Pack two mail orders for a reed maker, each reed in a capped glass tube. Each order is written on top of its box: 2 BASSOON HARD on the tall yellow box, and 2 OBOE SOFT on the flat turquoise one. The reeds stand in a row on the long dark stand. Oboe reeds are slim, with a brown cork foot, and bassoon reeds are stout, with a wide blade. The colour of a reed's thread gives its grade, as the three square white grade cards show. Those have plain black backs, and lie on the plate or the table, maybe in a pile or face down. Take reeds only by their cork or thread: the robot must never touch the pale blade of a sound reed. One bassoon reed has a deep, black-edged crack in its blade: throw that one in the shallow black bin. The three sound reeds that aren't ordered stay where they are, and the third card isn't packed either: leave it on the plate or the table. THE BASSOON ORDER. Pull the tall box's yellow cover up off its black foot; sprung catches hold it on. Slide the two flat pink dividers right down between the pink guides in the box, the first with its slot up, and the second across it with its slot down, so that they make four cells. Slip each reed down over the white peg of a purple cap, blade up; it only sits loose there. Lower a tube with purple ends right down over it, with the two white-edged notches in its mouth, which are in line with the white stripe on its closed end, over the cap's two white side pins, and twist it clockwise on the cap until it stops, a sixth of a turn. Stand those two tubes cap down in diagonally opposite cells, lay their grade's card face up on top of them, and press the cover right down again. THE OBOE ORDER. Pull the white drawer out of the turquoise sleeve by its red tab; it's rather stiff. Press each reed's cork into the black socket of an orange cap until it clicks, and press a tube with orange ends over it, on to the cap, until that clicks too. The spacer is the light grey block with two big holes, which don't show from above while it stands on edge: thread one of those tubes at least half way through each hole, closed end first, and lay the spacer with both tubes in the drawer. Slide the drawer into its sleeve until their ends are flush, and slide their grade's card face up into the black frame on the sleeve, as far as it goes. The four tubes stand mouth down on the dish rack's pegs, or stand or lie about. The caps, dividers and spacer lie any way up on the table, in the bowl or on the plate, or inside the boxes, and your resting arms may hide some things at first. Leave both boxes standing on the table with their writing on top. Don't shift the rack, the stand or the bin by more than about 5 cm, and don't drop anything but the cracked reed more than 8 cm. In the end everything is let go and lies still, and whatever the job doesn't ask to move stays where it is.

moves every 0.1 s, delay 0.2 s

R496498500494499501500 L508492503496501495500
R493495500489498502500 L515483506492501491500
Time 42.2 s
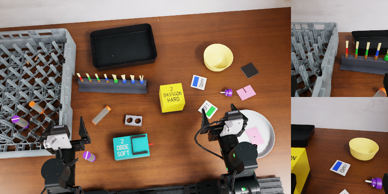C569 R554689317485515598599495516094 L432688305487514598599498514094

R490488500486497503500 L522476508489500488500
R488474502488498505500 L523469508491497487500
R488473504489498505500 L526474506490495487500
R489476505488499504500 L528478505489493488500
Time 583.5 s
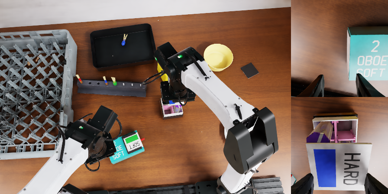C569 R521699325503600497599498513055 L459708282499600499592501540035

R495493501503498502500
R496493501503498502500
R496493501503498502500
R496493501503498502500
R496493500502498502500
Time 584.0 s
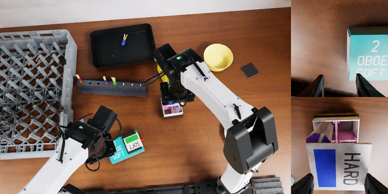C569 R521700325503600497599498514055 L459708282499600499592501540035

R497493500
R498493501
R499493501
R499493501
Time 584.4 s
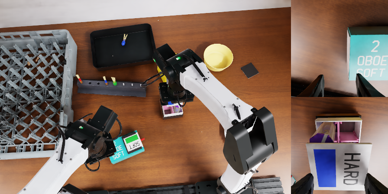C569 R520700325503600497599498516055 L459708282499600499592501540035

R499495501
R499497501
R499498501
R499498501
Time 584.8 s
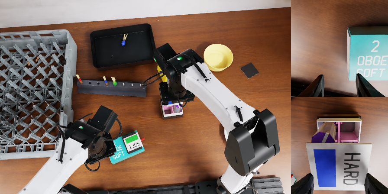C569 R520698325502600499599498516055 L459708282499600499592501540035

R499499501
R499499501
R499498501
hold
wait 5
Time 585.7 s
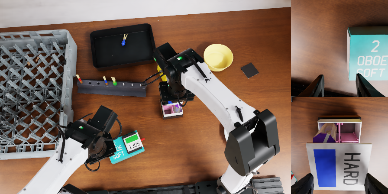C569 R520698326501600500599499516055 L459708282499600499592501540035

hold
R500504500501501501500
R499506499502502502500
R501510498
R504514493498502499500
R504517493496501498500
R504518493496501497500
R504519494496501497500
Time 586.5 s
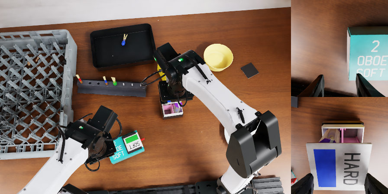C569 R519698327499600503599501516055 L459708282499600499592501540035

R504522493496501497500
R504520493496501497500
R505518492495501497500
R504516493495501497500
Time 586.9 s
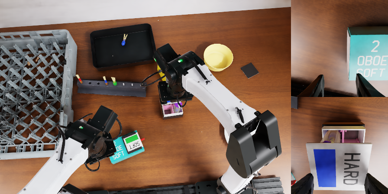C569 R519700327498600503599501516055 L459708282499600499592501540035

R504516493495501497500
R504516493496501497500
R504516493496501497500
R503514494496501498500
R502510496497501498500
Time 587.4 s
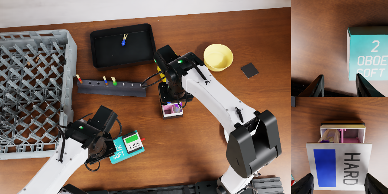C569 R519701326499600502599501516055 L459708282499600499592501540035

R501506498
R500503499
hold
hold
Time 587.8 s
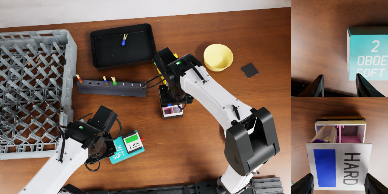C569 R520704325501600499599499515055 L459708282499600499592501540035

hold
R500500500500500500539
R500500500500499500539
R500500500500499500520
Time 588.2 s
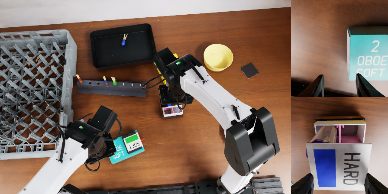C569 R520704325501600499599499515072 L459708282499600499592501540035

hold
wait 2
R499482502502500501500
R498464504503500502500
R499455509505500503500
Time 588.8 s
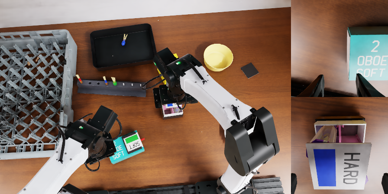C569 R520704325501600499599499515092 L459708282499600499592501540035

R500452515508501505500
R500468524510498506500
R498479534513495508500
R500490542515492508500
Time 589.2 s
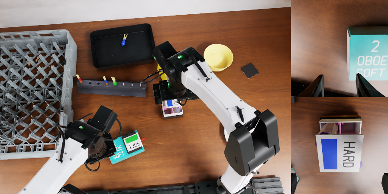C569 R519695326500600500599500515092 L459708282499600499592501540035

R502496546516490507500
R505498534511491504500
R508504531510490502500
R507509535511490501500
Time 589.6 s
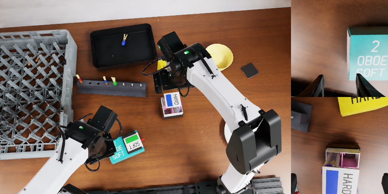C569 R518694340491598518597505522092 L459708282499600499592501540035

R508509533510491500500
R511511529508492499500
R511510527508493499500
R511510525507494499500
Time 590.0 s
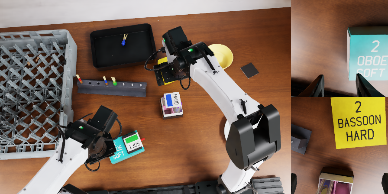C569 R518697351487595529595504531092 L459708282499600499592501540035

R510509520506495499500
R509507515504496499500
R509507511502497499500
R508507510502498499500
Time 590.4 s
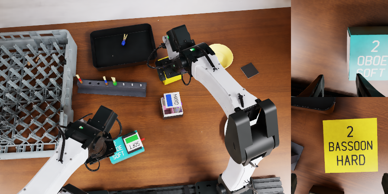C569 R519700359485592536593501536092 L459708282499600499592501540035

R507507509
R507507508
R507507509501499500500
R507506510
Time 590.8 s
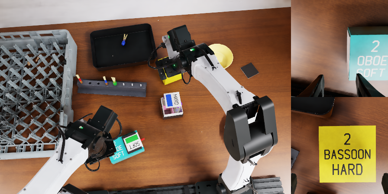C569 R519702361485591537593500538092 L459708282499600499592501540035

R507505507
R507503505
R507501504
R507500504
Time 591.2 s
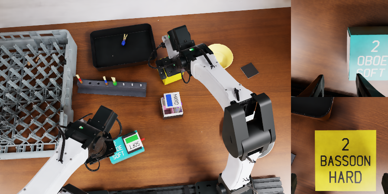C569 R519704362484591538592500539092 L459708282499600499592501540035

R507500503
R506500503
R505499503
R503500501
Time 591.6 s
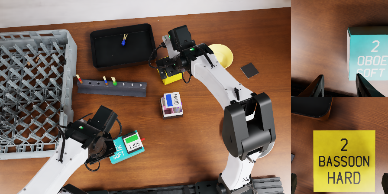C569 R520704363484591538592500538092 L459708282499600499592501540035

hold
hold
hold
hold
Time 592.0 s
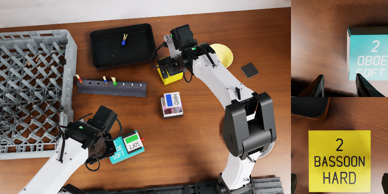C569 R521704363484591538592500539092 L459708282499600499592501540035

R499502502
R499505503
R499507503
R499508503
R499506502
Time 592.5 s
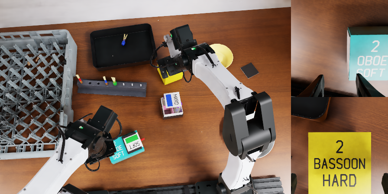C569 R521705364484591538592500539092 L459708282499600499592501540035

R499507502
R499508502
R499509502
R500509502
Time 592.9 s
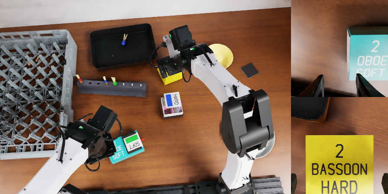C569 R520707365484591539592500539092 L459708282499600499592501540035

R499510502
R499510502
R499510502
R499508501
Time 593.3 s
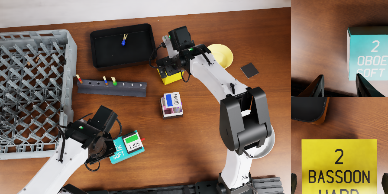C569 R520710366484591539592500539092 L459708282499600499592501540035

R499508502
R499509502
R499510503
R499507502
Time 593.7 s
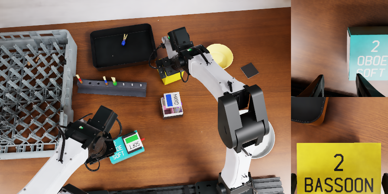C569 R520712367484591539592500539092 L459708282499600499592501540035

R500504500
R499502500
hold
hold
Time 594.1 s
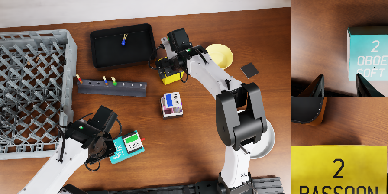C569 R519714368484591538592500539092 L459708282499600499592501540035

R500501500500500500460
R500501500500500500460
R500501499500500500460
R500501499500500500460
R500501499500500500460
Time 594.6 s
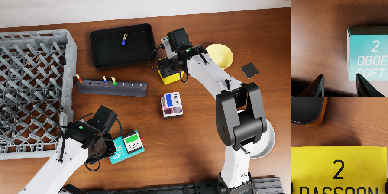C569 R519714368484591538592500539078 L459708282499600499592501540035

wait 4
R499481502502500500490
R497460505504500501490
R491445498504495501490
R483432495507490502490
R480424490508483502490
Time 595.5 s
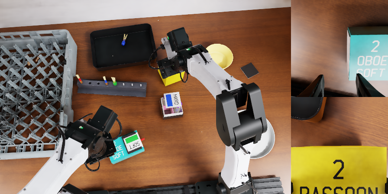C569 R520713366486593534592500539078 L459708282499600499592501540035

R476421484509477502490
R477428480508473501490
R480437477507472501490
R483442476507471501490
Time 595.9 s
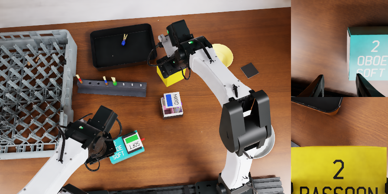C569 R517699359482594529584500554078 L459708282499600499592501540035

R484444475507471502490
R485444475508470503490
R486445474509469504490
R489449474509469504490
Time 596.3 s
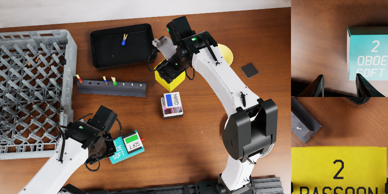C569 R516690350477595520567501574078 L459708282499600499592501540035

R491452474508469504490
R493456474508469505490
R494458474508470506490
R497462475508470506490
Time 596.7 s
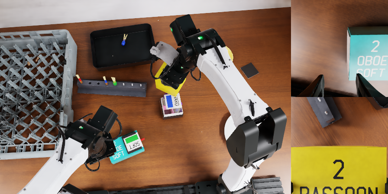C569 R515684342472595512544502590078 L459708282499600499592501540035

R499464475508470507490
R501470478508470508490
R504474479508471509490
R505486481506473509490
